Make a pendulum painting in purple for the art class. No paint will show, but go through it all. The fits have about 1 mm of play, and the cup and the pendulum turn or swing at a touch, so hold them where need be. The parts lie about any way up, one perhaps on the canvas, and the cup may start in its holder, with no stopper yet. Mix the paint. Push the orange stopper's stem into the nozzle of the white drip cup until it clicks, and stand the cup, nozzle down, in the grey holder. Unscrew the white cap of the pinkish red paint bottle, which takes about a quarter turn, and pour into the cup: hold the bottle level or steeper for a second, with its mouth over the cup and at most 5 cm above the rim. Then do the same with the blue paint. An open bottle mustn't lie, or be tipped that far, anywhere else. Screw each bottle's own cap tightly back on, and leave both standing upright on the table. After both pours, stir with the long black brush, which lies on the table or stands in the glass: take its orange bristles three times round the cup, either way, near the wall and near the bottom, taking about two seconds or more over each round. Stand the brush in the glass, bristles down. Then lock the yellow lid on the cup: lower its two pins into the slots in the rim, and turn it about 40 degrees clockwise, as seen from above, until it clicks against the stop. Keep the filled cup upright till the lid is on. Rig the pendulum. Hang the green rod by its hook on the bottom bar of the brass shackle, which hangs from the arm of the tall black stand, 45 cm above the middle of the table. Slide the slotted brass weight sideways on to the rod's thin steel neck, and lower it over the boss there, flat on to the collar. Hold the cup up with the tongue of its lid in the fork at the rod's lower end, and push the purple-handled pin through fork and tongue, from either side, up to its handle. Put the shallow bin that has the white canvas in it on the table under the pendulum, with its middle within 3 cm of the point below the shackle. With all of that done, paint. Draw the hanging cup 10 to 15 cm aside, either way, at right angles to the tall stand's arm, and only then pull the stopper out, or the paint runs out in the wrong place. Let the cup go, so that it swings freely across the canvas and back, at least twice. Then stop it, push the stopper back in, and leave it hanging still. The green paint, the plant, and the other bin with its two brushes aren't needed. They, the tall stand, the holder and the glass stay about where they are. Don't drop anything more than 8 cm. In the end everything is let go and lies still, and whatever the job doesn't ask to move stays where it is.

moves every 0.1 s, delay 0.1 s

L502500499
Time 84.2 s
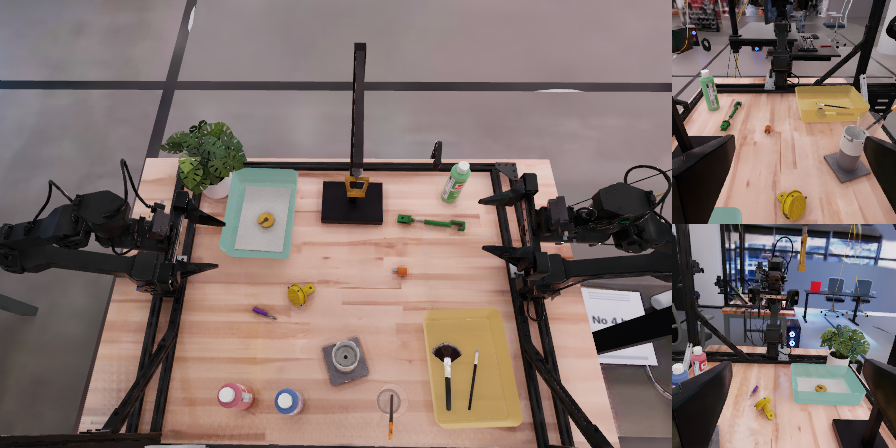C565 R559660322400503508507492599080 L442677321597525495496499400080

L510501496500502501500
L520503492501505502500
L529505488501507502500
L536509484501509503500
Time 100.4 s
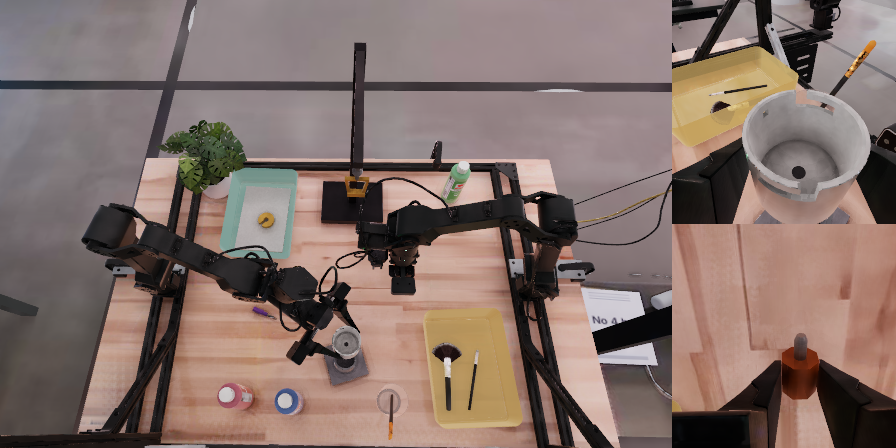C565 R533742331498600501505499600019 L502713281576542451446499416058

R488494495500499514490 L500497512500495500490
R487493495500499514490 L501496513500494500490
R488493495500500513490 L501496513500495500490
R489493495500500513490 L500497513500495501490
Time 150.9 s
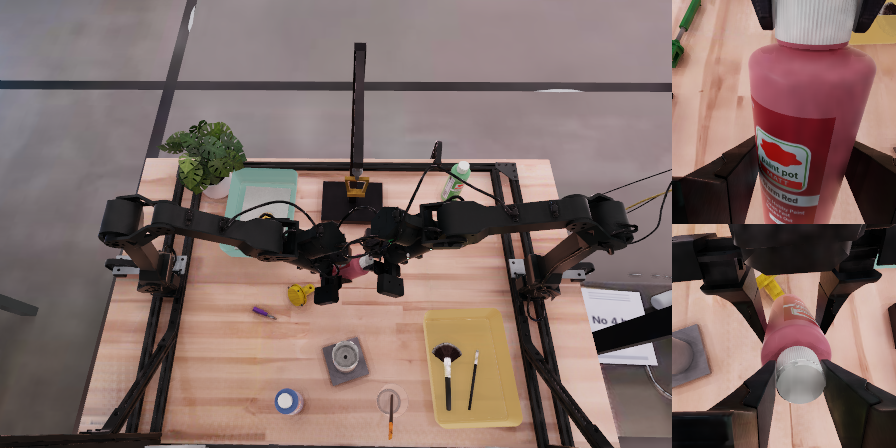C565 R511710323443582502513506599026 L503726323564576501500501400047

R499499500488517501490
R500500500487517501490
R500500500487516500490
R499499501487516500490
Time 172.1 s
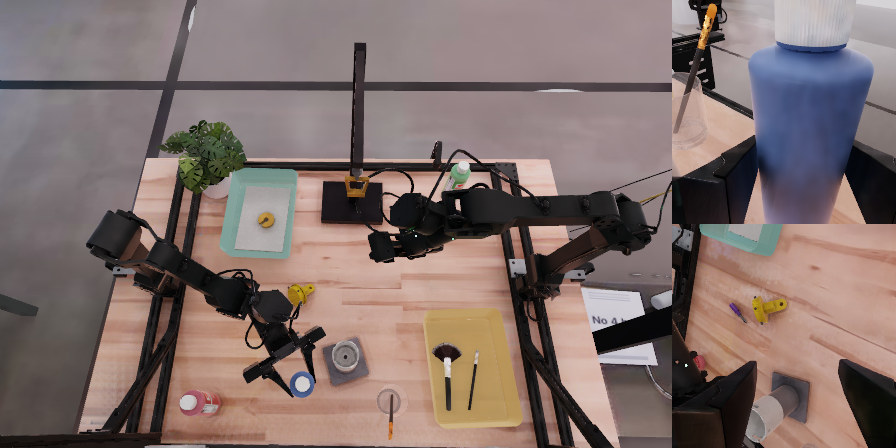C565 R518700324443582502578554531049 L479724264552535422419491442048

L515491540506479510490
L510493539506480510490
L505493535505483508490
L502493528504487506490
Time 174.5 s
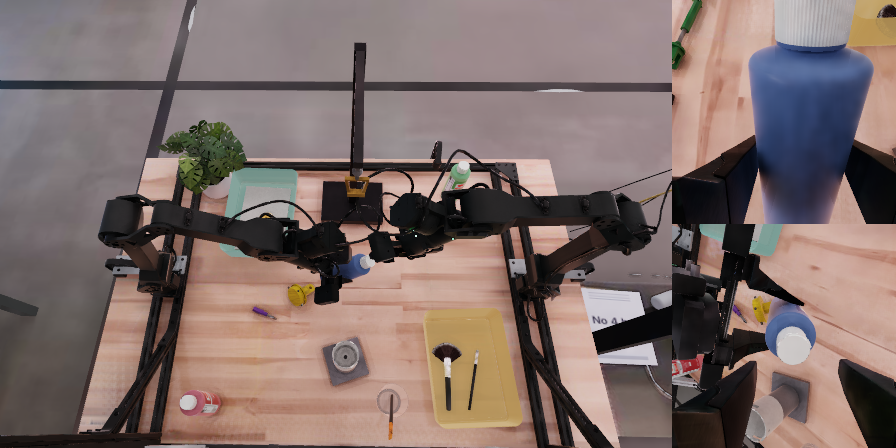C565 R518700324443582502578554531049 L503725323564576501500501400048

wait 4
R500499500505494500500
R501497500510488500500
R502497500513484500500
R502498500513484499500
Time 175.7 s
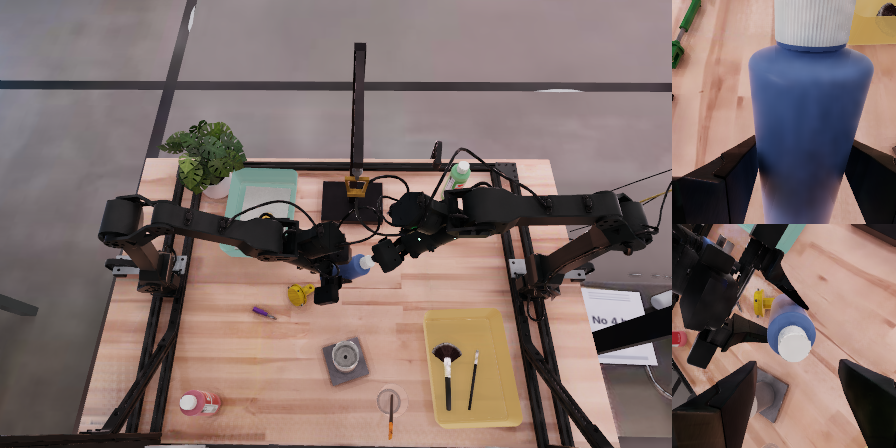C565 R519699324443582502569547555049 L503726323564577501500501400048

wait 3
R497505499
R494508499
R494511500
R495510500499499500500
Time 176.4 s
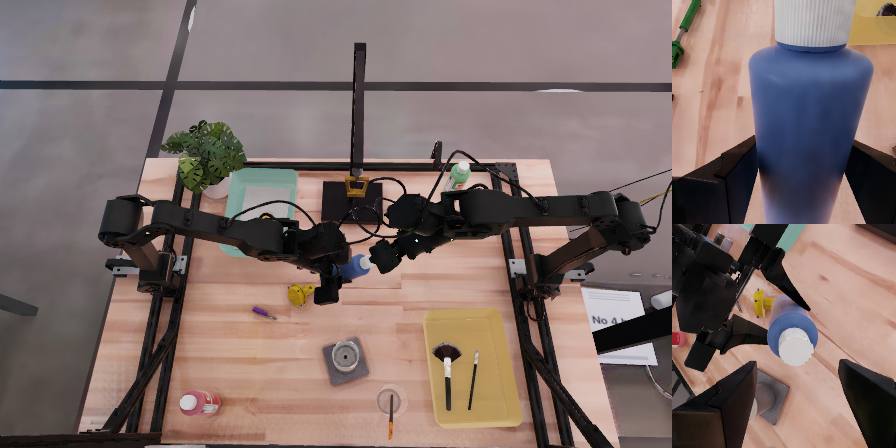C565 R517701324443582502569547555049 L503726323564577501500501400048

R497506500
R497505500
R496506500
R497505500
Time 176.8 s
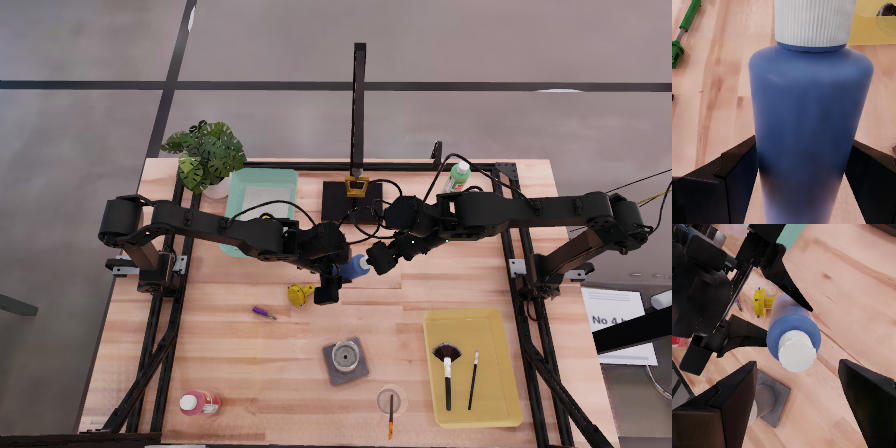C565 R516703323442582501568548555049 L503726323564577501500501400048

R498505500
R497505501
R497506501
R497505500
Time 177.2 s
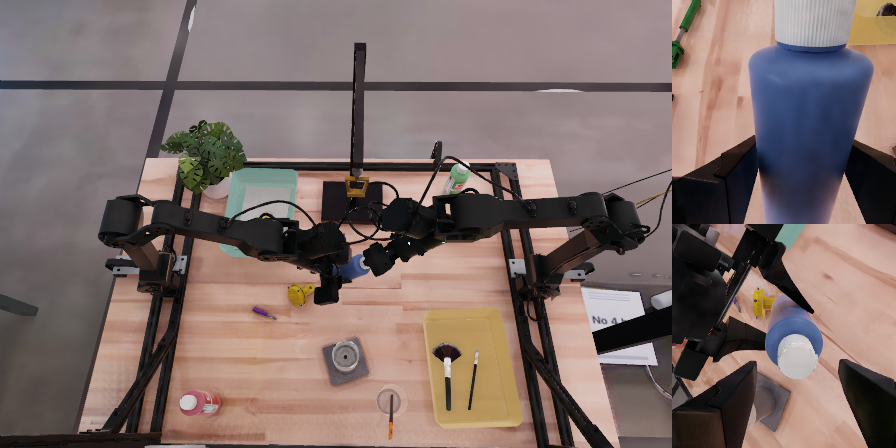C565 R515705324442582501568548555049 L503726323564577501500501400048

R498505499
R497505500
R498504500
R498504500
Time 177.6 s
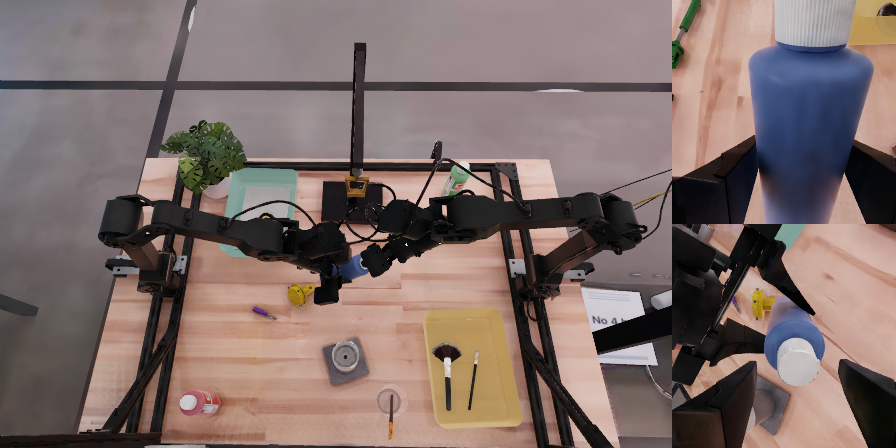C565 R514706324442582501568548556049 L503726323564577501500501400048

R498504500
R497505500
R497504500
R498505500
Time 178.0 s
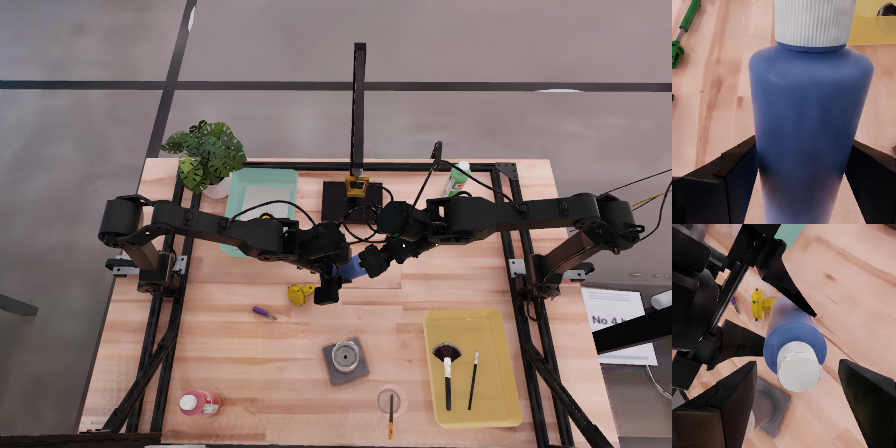C565 R513708324442582501568548556049 L503726323564577501500501400048

R498505500
R497504500
R498504501
R499503500
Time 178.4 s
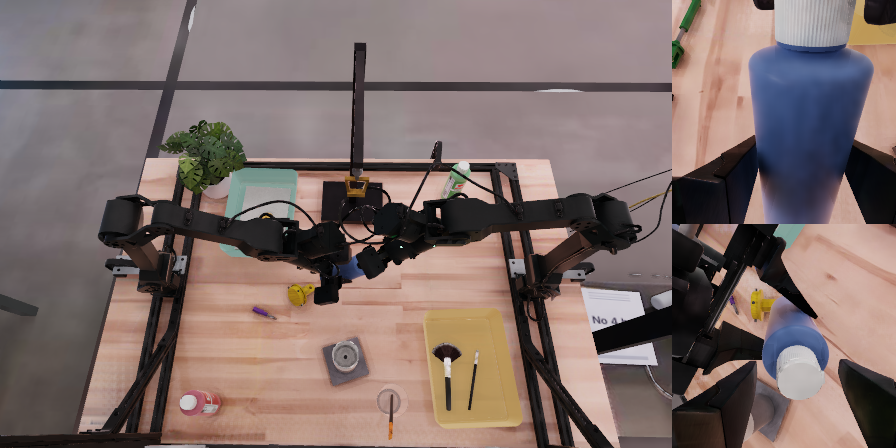C565 R512709324442582501568548556049 L503726323564577501500501400048

hold
hold
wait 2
R500502500
R500503499
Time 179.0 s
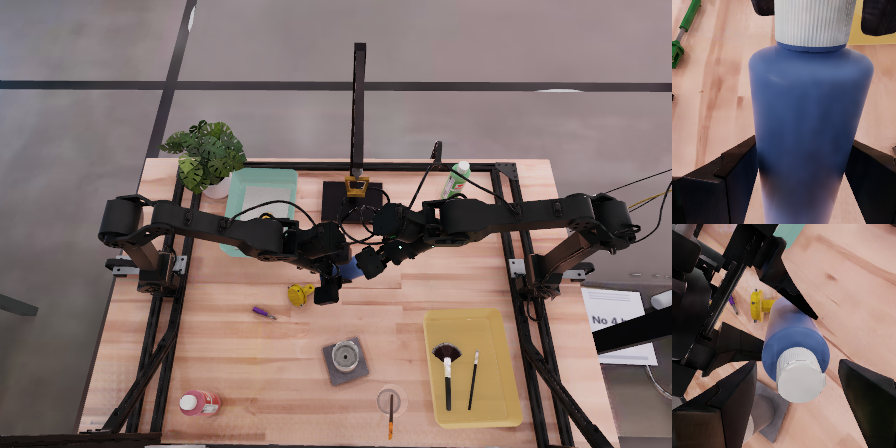C565 R512709324442582501568547556049 L503726323564577501500501400048

R500502499500500500463
R500500499500500500463
R500500500500500500475
R500500500500500500486
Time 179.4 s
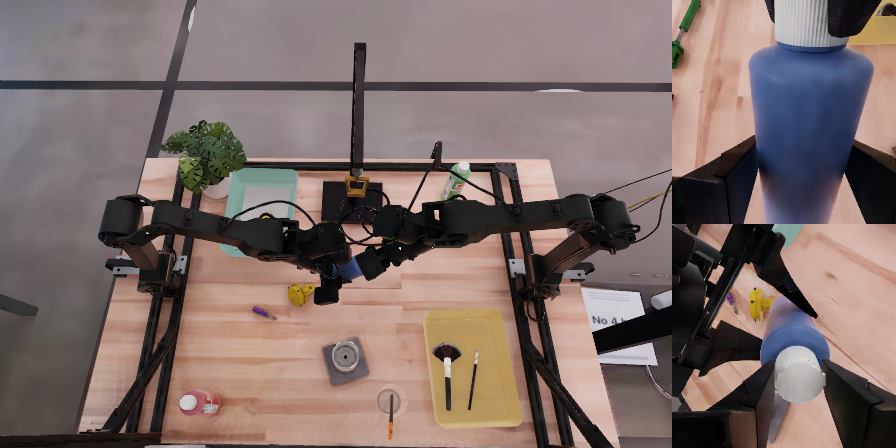C565 R512710323443582501568547556027 L503726323564577501500501400048

R500500500500500500486
R500500500500500500486
R500500500505493500490
R500500500510487500490
R500500500513483500490
R500500500513484500490
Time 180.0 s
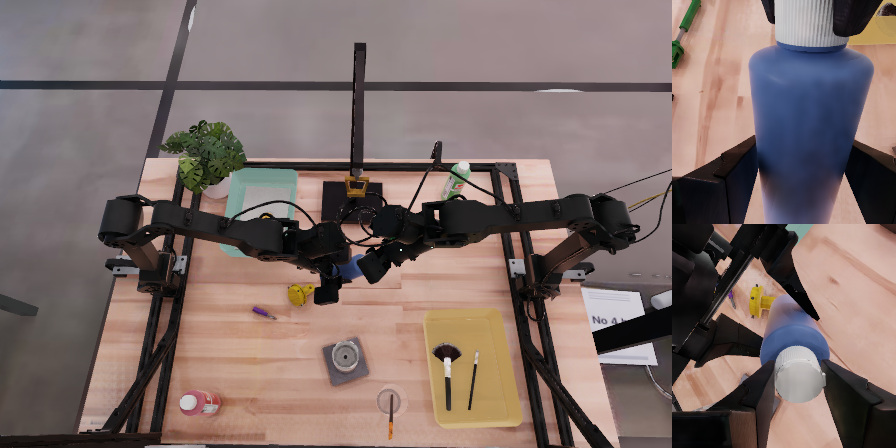C565 R512710323443582501559541569027 L503726323564577501500501400048

R500500500513484500490
R499500500513484500490
R500500500513483500490
R500499500513483500490
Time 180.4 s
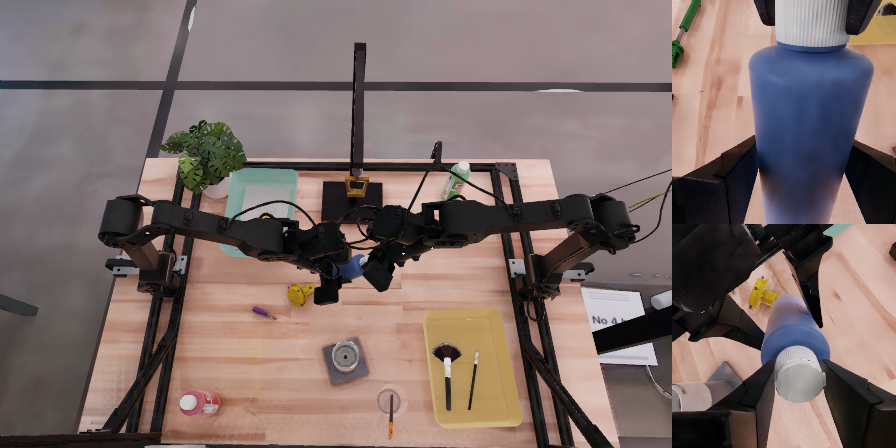C565 R511710323442582502541527587027 L503726323564577501500501400048

R500500500512484500490
R500500500512484500490
R500500500513484500490
R500500500513484501490
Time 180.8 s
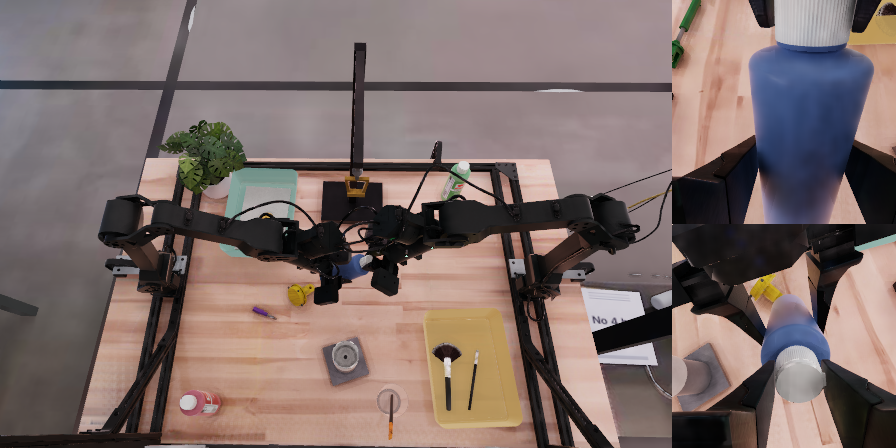C565 R511710323442582502519511598027 L503726323564577501500501400048

R500500500513484500490
R500499500513484500490
R500498500513483500490
R500500500513483500490
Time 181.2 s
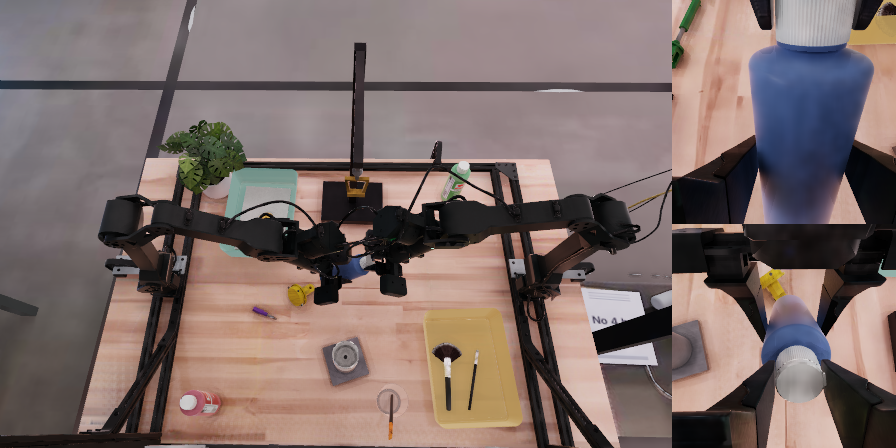C565 R511710323442581502496494600027 L503726323564577501500501400048

R500499500513484500490
R500499500513484500490
R501499500513484501490
R501498499513483501490
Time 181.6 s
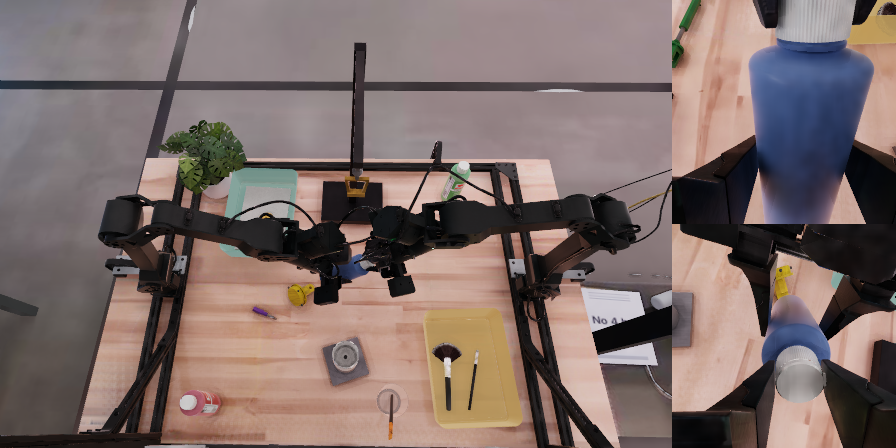C565 R512710323441581502473478594027 L503726323564577501500501400048

R501498499513484500490
R501499500513484500490
R500499500513484500490
R501499500512483500490
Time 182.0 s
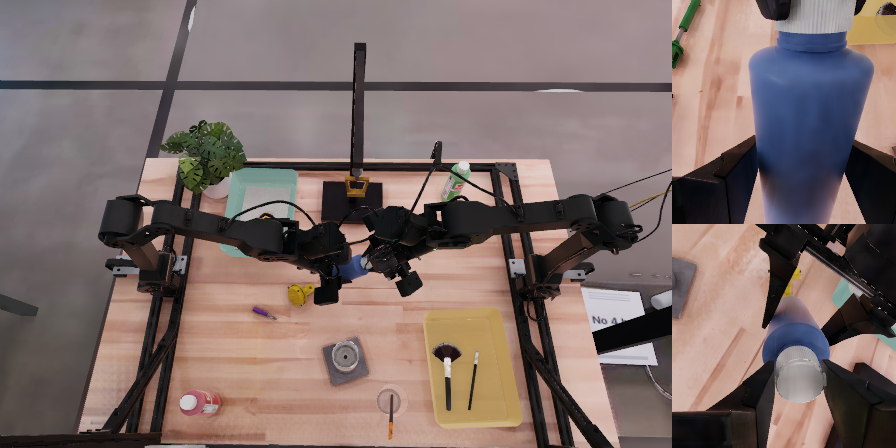C565 R512709323441581503453462580027 L503726323564577501499501400048

R501498500513483500490
R501499500513484500490
R502497500508491500490
R504495500502497500490
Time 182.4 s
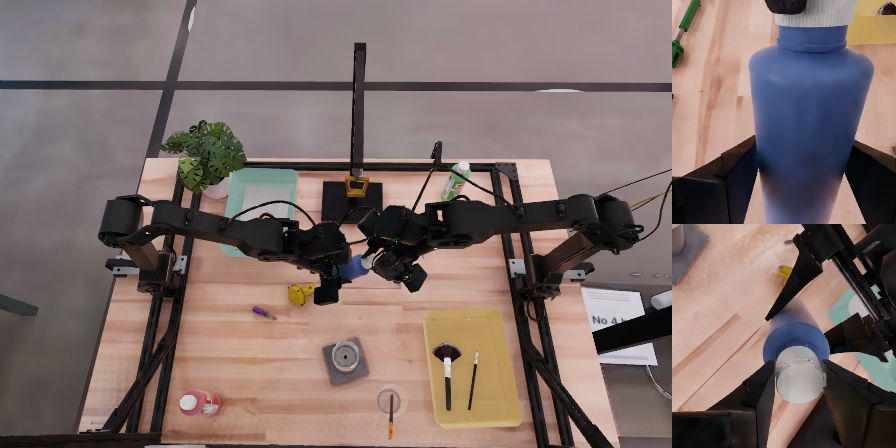C565 R512709323441580503437452561027 L503726323564577501500501400048

R505493500
R504493500
R506491500
R508489500
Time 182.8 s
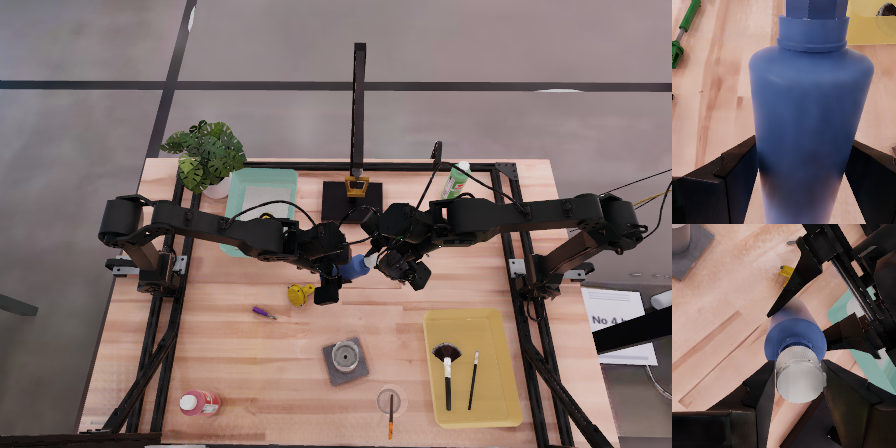C565 R514706323441581502437453562027 L503726323564577501500501400048

R509487500
R509487500
R509487500
R508489500
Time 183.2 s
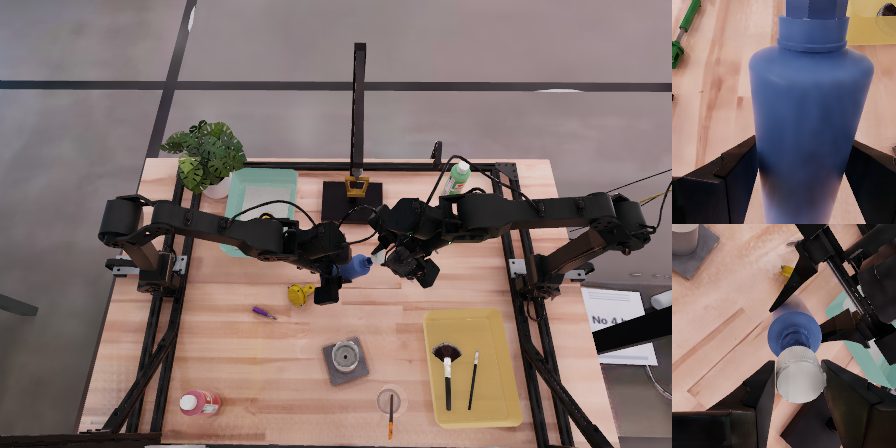C565 R518701323441581502438453562027 L503726323564577501500501400048

R504493500
R501497500
hold
hold
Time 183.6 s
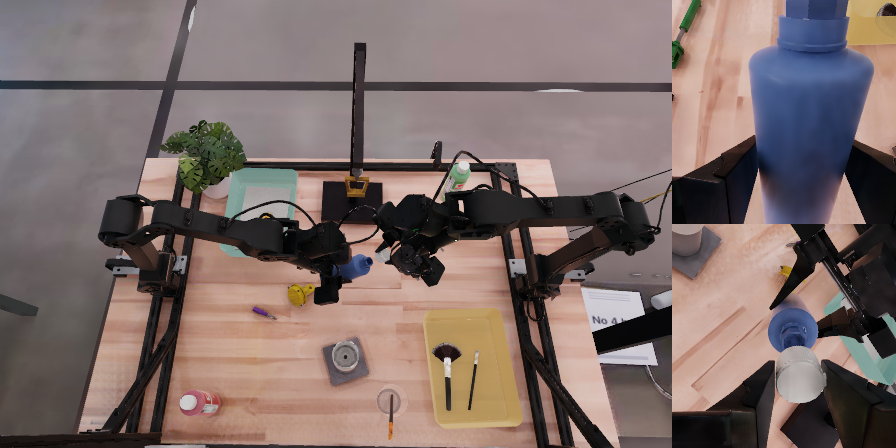C565 R519700323441581502438452562027 L503726323564577501500501400048

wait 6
L501500498502501500490
L502501493506505498490
L503500485512511495490
L504500478518516494490
L503499472521519492490
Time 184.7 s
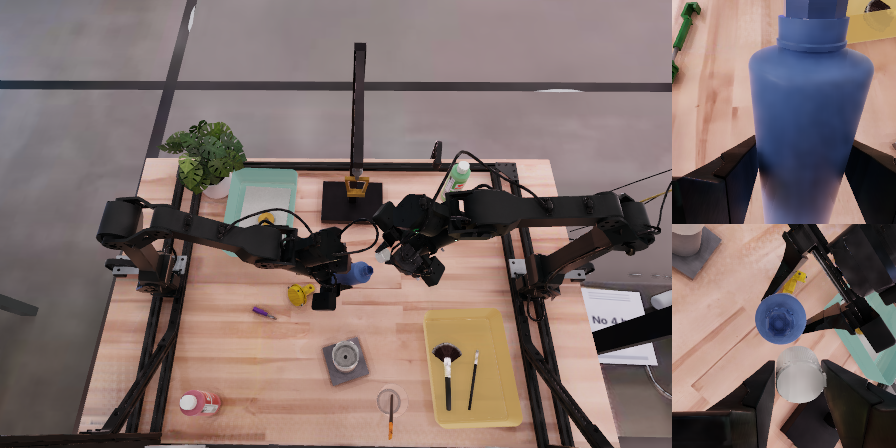C565 R519700323441581502438452562027 L504726318569573502486516402048

L502500469524520491490
L500498467526520490490
L497496467527520489490
L495495469525518489490
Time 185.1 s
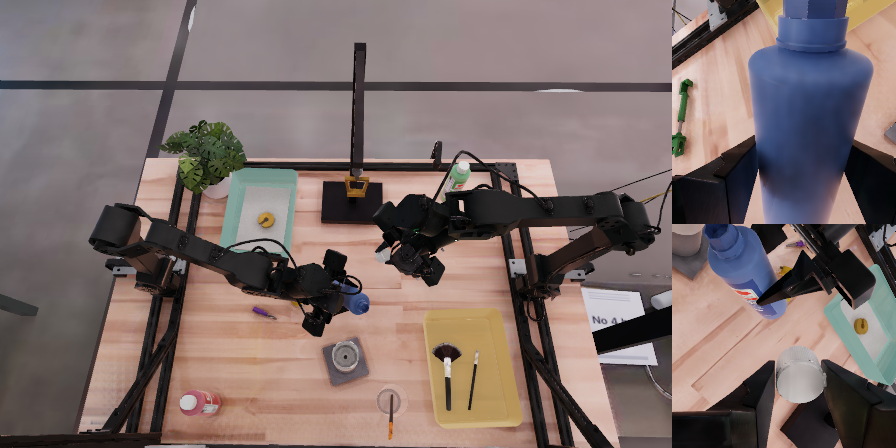C565 R519700323441581502438452562027 L503725304581559502462555425048

L493495472522515490490
L492496476519512492490
L493496483515509494490
L496497490509505496490
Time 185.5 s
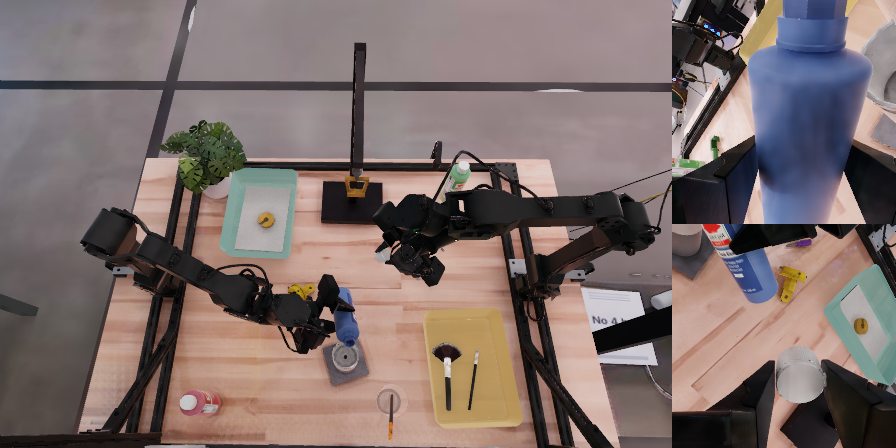C565 R519700323441581502438452562027 L501723295587550500458573446048

L498499497504502499490
hold
hold
hold
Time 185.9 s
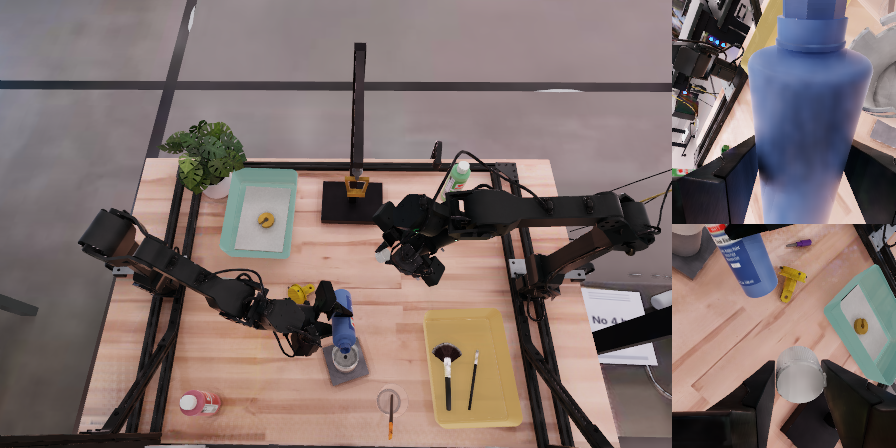C565 R519700323441580502438452562027 L500723295587549501458575449048

hold
L501498503508500500490
L502496505517500501490
L502496507521500501490
L502496507521500502490
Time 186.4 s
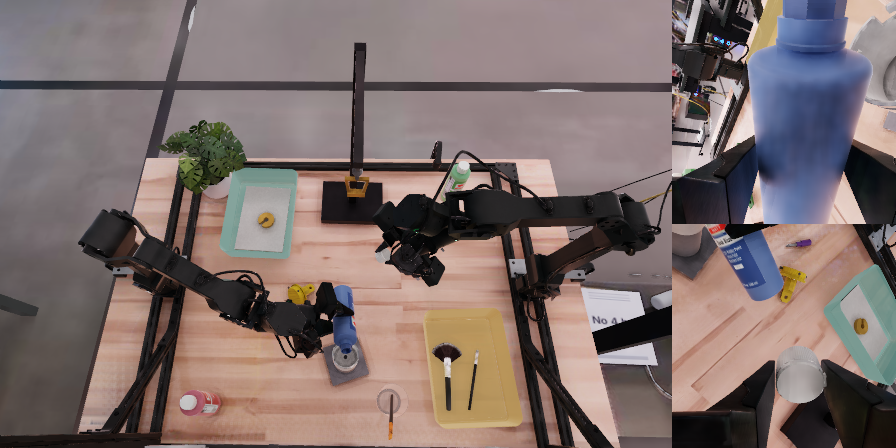C565 R519700323441580502438452562027 L501721296587548508458583464048

L501496505519499502490
L501495504517499501490
L499496503516499501490
L500496503516500501490
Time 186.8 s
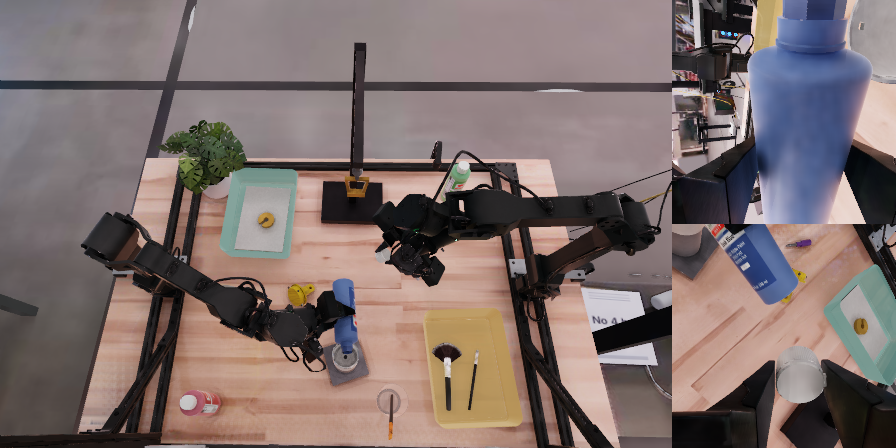C565 R519700323441580502438452562027 L502719298587545520457589486048

L500493502518500501490
L500491502519499502490
L500490501520499502490
L499490500520499502490
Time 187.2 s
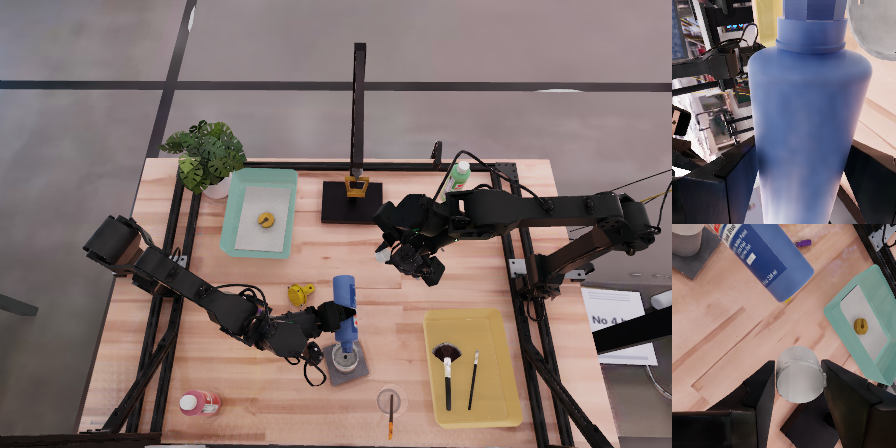C565 R519700323441580502438452562027 L502715299587539530456589509048

L499495500512500501490
L500498500504500500490
hold
hold
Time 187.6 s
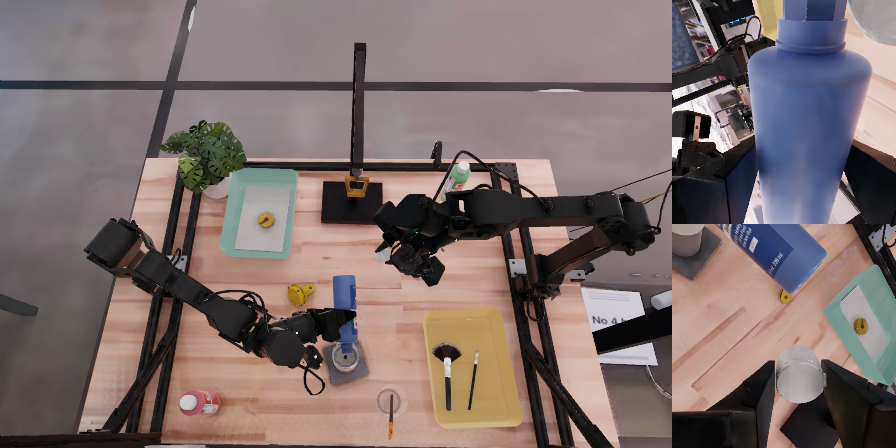C565 R519699323441580502438452562027 L502714298587536534456588519048

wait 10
L500504501494500500490
L500507502488500499490
L500507501487500499490
L500506499488500499490
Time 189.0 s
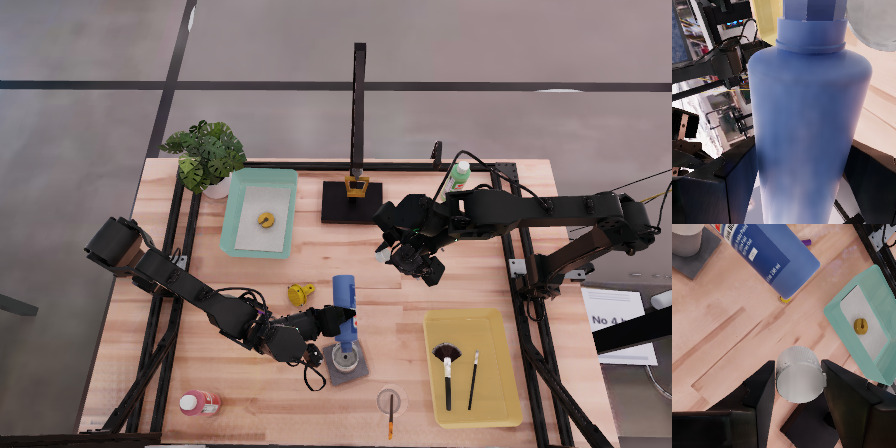C565 R519699323441580502438452562027 L502716299587540530456589508048

L501505499489501499490
L500506499489501499490
L500504499491500500490
L500502499489500499490
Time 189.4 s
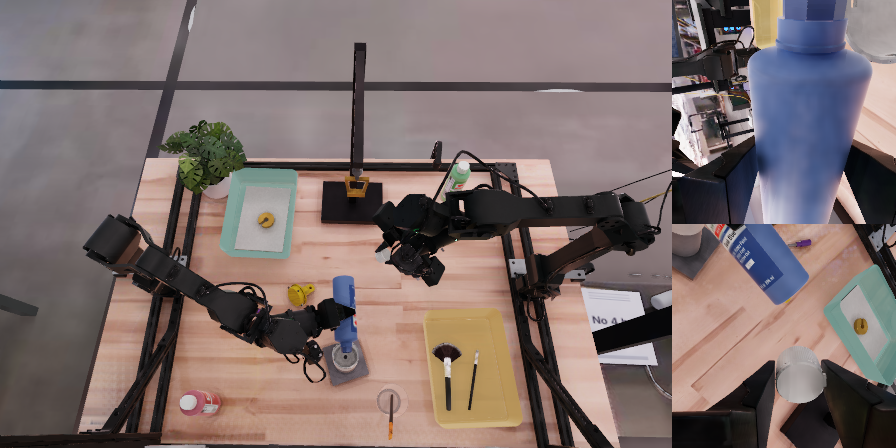C565 R519699323441580502438452562027 L501719299587544524456590495048

L501503498488501499490
L501503499490500499490
L500502497490500499490
L500502498488500499490
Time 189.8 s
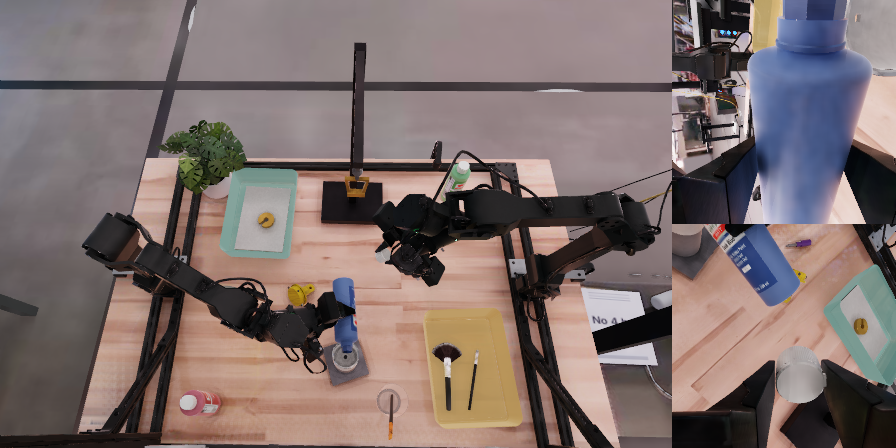C565 R519699323441580502438452562027 L501721298587547517457588480048

L500503498490501499490
L501501497489500499490
L501500496486500499490
L501500496487500499490
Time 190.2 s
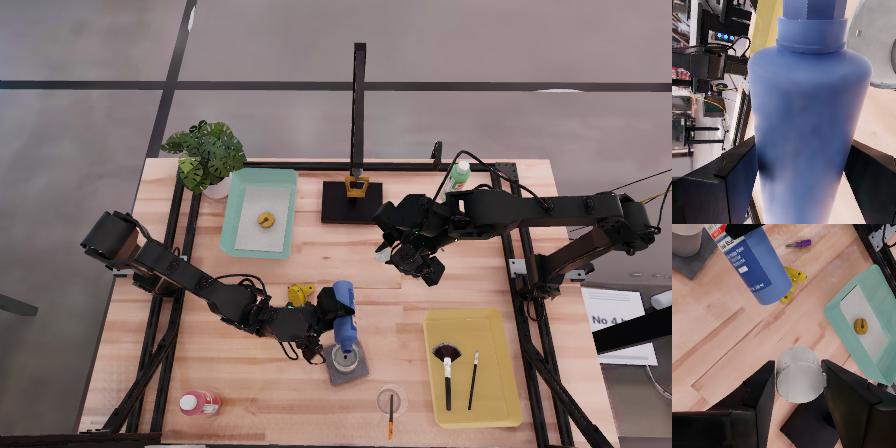C565 R519699323441580502438452562027 L501721297587548511457584467048

L500501496488501499490
L500500495488500499490
L501500495487500499490
L501499497492500499490
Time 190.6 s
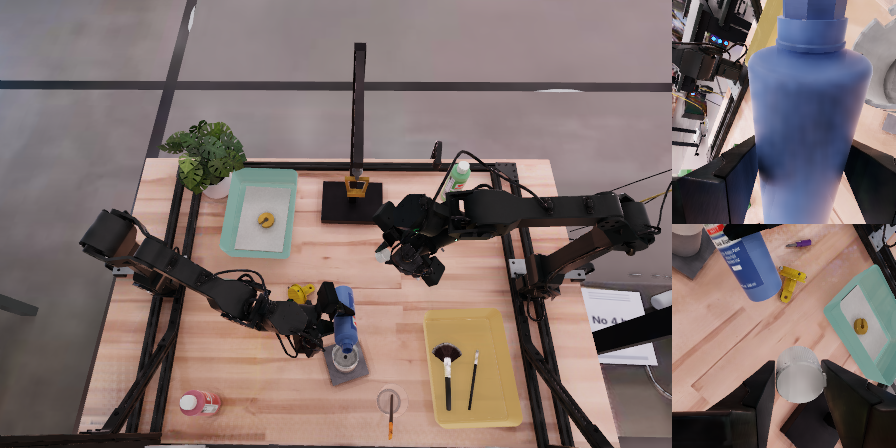C565 R519699323441580502438452562027 L501722295587549502458577453048

L500499499497500499490
hold
hold
hold
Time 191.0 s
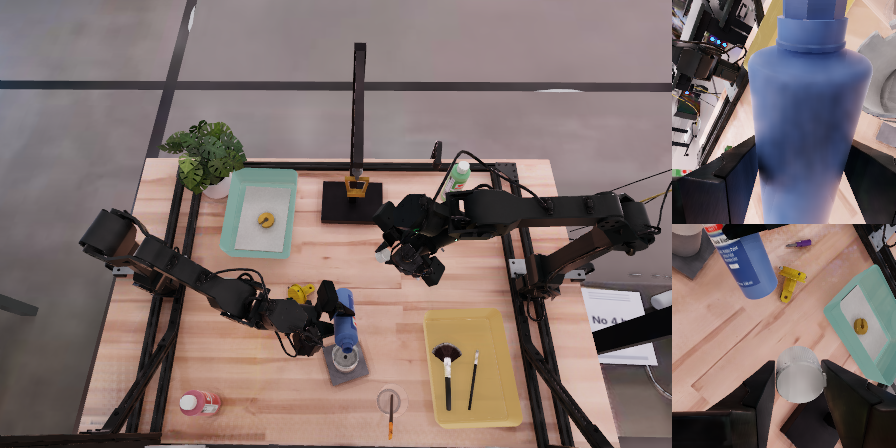C565 R519699323441580502438452562027 L501722295587549501458576450048

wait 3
L501500502499499501490
L503502507494497503490
L506503515488493505490
L507505522483489507490
L506506527479486508490
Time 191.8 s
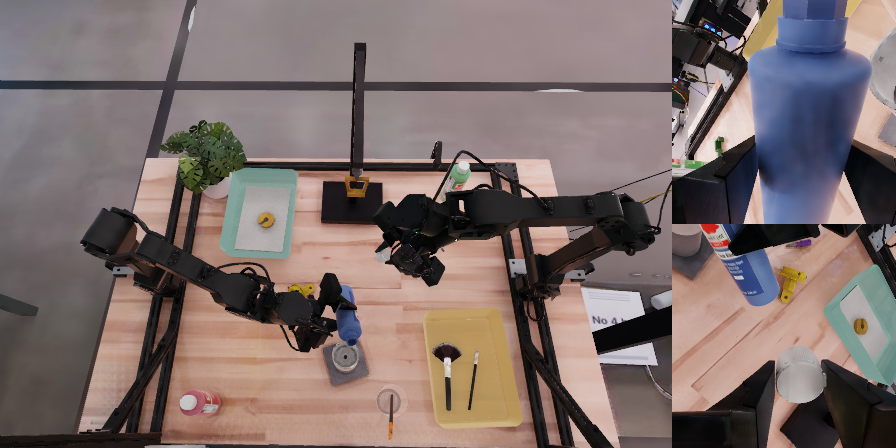C565 R519699323441580502438452562027 L503723300584554502459566436048

L505507531476483510490
L503506533474481511490
L501505533473480511490
L499504532474479509490
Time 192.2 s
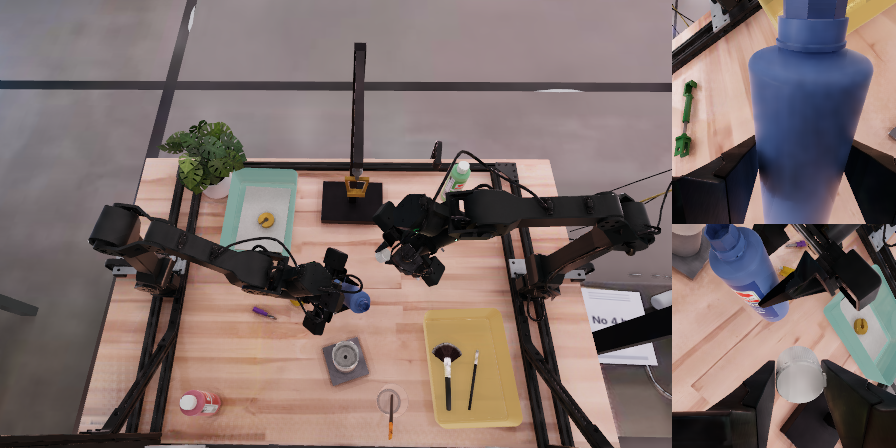C565 R519699323441580502438452562027 L504725312574567503473534410048

L496504529476480509490
L495502524480482508490
L496501518484486506490
L498500511490492503490
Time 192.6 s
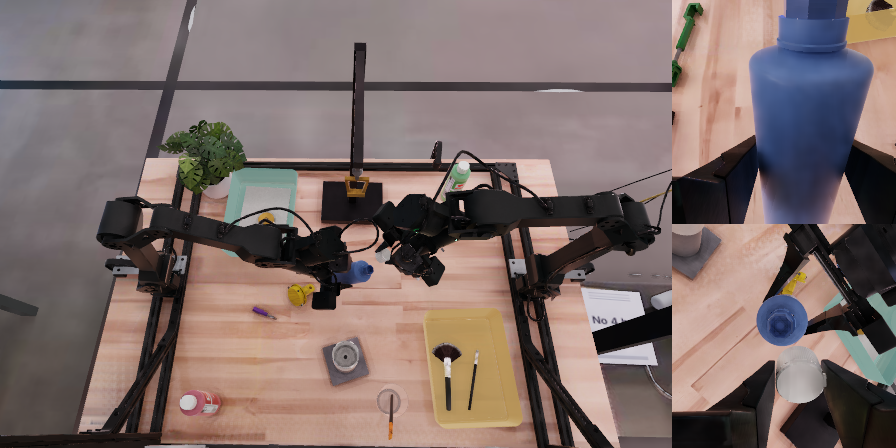C565 R519699323441580502438452562027 L503725322565576502497505400048

L499501503496497501490
hold
hold
hold
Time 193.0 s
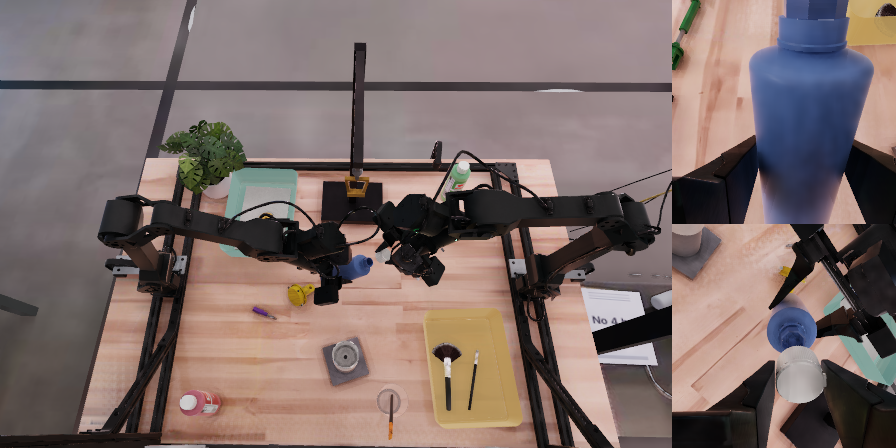C565 R519699323441580502438452562027 L503725323564576501499502400048

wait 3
R497504500
R493508500501501500490
R492510500
R493509499
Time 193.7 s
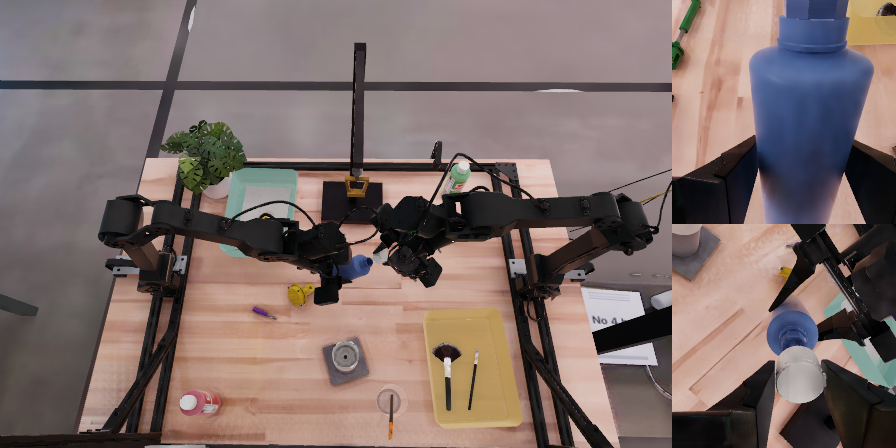C565 R517702323441580503438452562027 L503726323564577501499502400048

R494508500
R494508500501501499490
R495507500
R495506499
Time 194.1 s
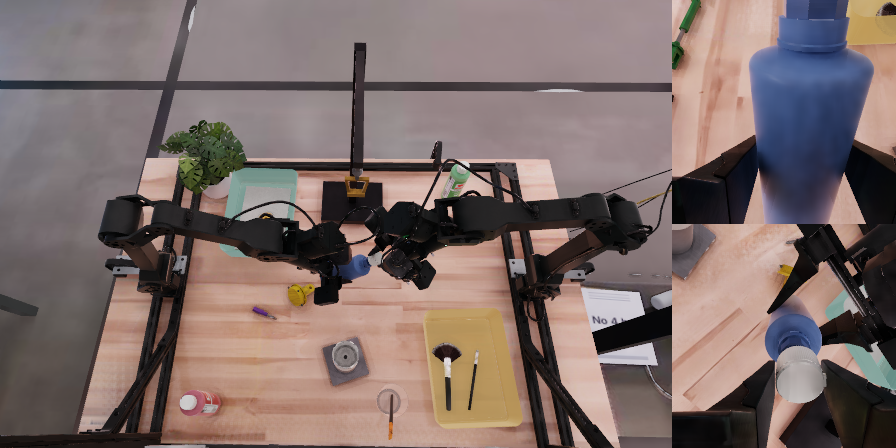C565 R515705323441581504438452562027 L503726323564577501499502400048

R497504501
R497504500
R497504500
R497503499
